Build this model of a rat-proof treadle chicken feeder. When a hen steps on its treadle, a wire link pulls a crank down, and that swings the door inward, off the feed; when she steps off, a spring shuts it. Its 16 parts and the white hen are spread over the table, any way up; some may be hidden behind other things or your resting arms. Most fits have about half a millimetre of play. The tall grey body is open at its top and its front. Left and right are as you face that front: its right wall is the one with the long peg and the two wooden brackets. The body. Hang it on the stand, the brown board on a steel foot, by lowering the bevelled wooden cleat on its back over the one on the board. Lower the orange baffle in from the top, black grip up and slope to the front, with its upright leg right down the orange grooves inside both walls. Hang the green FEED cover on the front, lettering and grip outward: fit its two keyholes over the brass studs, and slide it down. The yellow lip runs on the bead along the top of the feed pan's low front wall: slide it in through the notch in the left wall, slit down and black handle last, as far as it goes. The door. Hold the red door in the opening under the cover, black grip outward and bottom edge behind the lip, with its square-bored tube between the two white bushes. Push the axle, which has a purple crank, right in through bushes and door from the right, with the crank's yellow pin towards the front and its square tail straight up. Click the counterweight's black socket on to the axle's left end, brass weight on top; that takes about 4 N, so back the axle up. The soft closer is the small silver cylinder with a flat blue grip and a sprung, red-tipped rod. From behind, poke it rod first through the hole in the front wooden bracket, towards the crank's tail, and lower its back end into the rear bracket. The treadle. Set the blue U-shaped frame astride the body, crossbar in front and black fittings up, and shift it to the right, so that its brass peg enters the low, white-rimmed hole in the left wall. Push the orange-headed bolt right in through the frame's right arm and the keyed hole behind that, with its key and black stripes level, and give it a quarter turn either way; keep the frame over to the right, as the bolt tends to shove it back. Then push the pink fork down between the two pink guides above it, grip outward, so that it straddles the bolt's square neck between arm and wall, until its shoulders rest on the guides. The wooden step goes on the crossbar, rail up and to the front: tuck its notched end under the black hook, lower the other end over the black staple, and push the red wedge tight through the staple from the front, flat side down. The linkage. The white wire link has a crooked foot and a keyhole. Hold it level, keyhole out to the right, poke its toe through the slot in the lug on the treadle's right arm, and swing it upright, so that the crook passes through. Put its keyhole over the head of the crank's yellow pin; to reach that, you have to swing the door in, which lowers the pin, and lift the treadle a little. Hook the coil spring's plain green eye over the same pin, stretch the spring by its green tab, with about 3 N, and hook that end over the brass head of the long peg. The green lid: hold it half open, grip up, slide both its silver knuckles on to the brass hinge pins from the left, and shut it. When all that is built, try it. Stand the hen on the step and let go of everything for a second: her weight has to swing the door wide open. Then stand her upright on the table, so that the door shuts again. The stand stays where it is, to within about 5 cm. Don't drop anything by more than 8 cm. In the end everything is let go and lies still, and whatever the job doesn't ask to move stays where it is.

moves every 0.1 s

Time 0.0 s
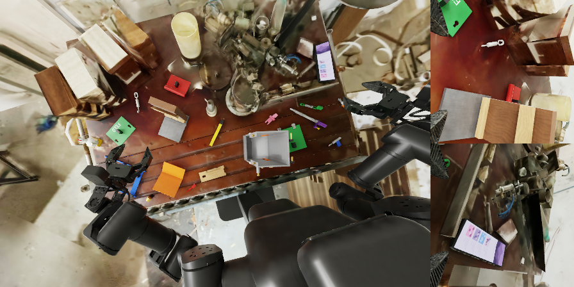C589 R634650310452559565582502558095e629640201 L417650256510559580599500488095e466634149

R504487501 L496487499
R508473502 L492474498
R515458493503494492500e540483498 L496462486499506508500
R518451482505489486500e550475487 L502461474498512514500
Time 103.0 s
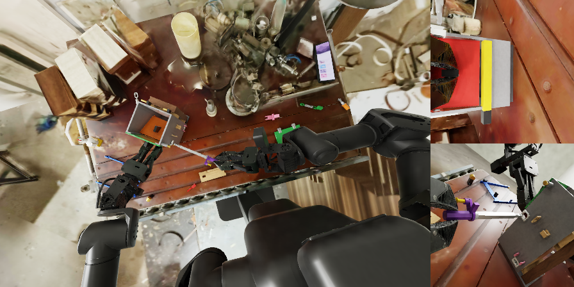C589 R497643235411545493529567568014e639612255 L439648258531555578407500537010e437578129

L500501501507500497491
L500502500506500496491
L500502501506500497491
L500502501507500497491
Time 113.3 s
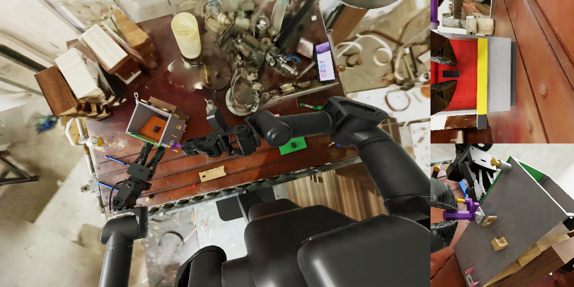C589 R464643249411545492528567568014e606615263 L440650258535535587407500537022e438585130

R498500501
R498499501
R497499501
R496500502
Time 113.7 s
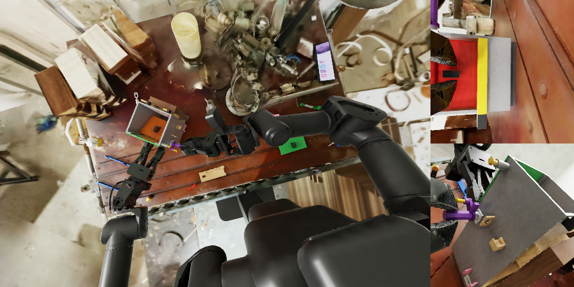C589 R463643249411545492528567568014e606615264 L440650258535535587407500537022e438585130

R497500501
R500500500
R500500500
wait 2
R501500500
R501499499500501500490
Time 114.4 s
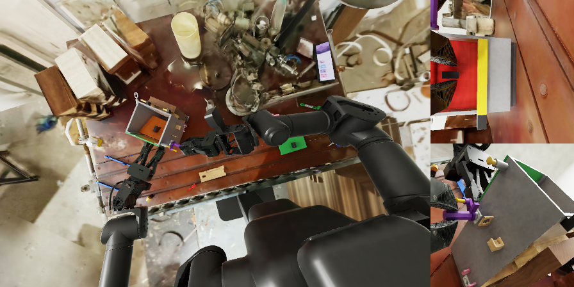C589 R463643249411545492528567568014e605615264 L440650258535535587407500537022e438585130

hold
R499500500
hold
R498500501
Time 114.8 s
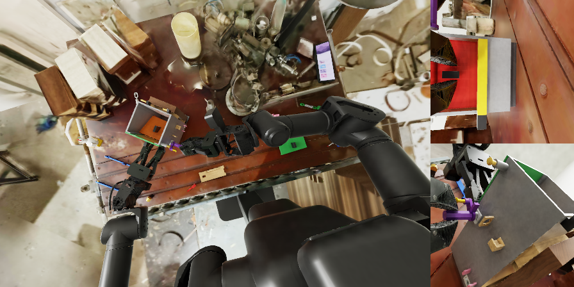C589 R462643249411546493529567568014e605615263 L440650258535535587407500537022e438585130

R497500501
R497500502
R497500502
R497500502
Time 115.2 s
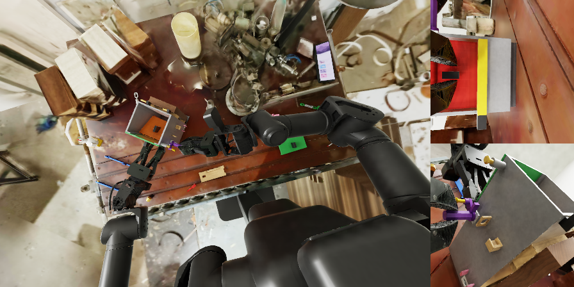C589 R461643250411545493529567568014e604615263 L440650258535535587407500537022e438585130

R498500501
hold
hold
hold
L496496492500500500534
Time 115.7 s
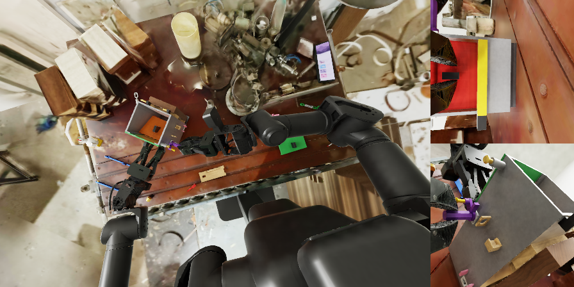C589 R461643250411545493529567568014e604615263 L439650257535535587407500537026e439585129

L493493484500500500534
L487489475499498499526
L484485472499496498510
L478481479496485494500
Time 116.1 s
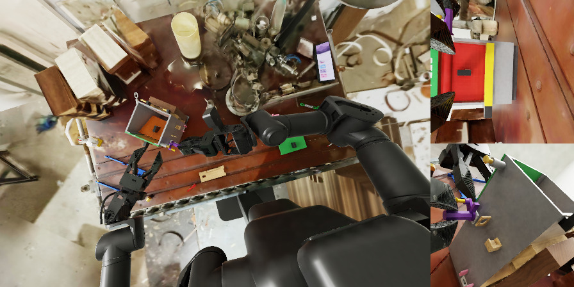C589 R461643250411545493529567568014e604615263 L433645249530535589405504531055e444582122

L474479488494476489500
L477477489493474488500
L476480486493474489500
L477482484493475489500
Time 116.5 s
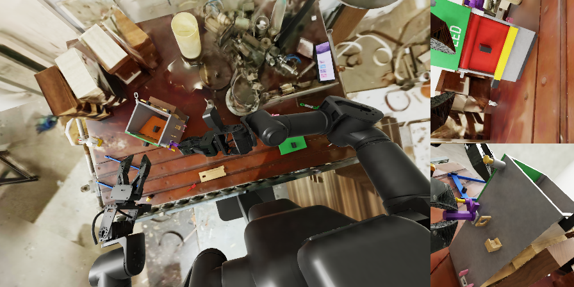C589 R461643250411545493529567568014e604615263 L422637243501541591403522491055e454574113

L476484483493475489500
L477486481493475489500
L478488480493475489500
L478491479493475489500
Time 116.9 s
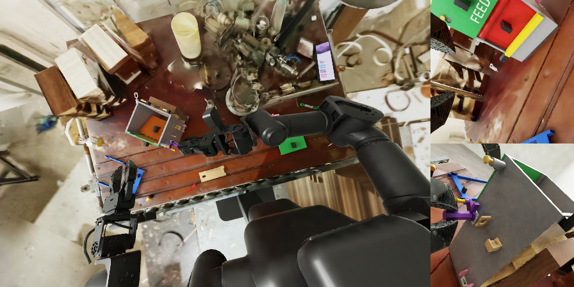C589 R461643250411545493529567568014e604615263 L411633235475552582419536453055e461569109

L479493479493475489500
L480497479493475489500
L482499480493475489500
L483502480493474489500
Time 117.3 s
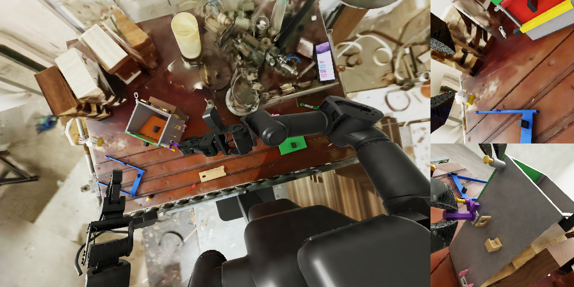C589 R461643250411545493529567568014e604615263 L402633225457566561452541422055e461566109

L486504481494475489500
L490507482494475488500
L491508483494475488500
L496510484494475489500
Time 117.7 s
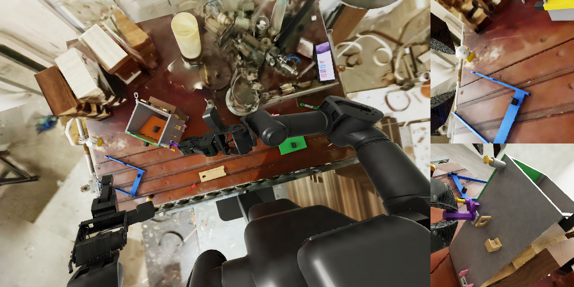C589 R461643250411545493529567568014e604615263 L396637215450579535493537407055e456568112

L499513483494475489500
L507517482494475487500
L509519481494475488500
L515520481495476488500
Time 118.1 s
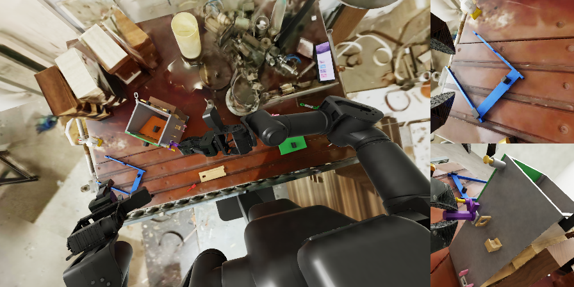C589 R461643250411545493529567568014e603615264 L398644206456590509535526410055e447572118

L521520480495477488500
L525519479494478489500
L528519479494479490500
L532518478495480490500
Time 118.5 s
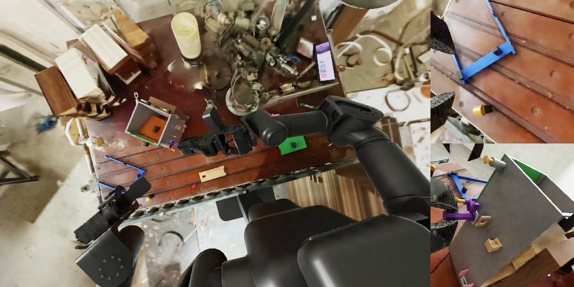C589 R461643250411545493529567568014e603615264 L408651196471595489566511426055e440574125

L536518476495480490500
L531514480496485492500
L525511484496490494500
L514506491498495497500e495494506
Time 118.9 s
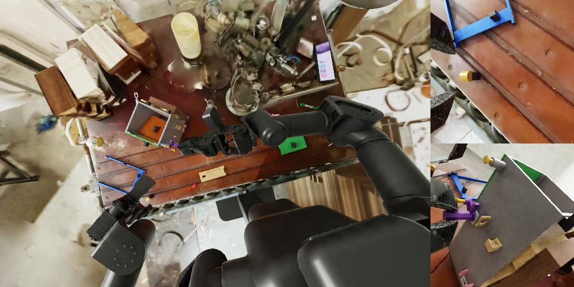C589 R461643250411545493529567568014e603615264 L419657189484597480580500440055e437575129

L505502497e497494503
hold
hold
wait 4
L499510499499499500491
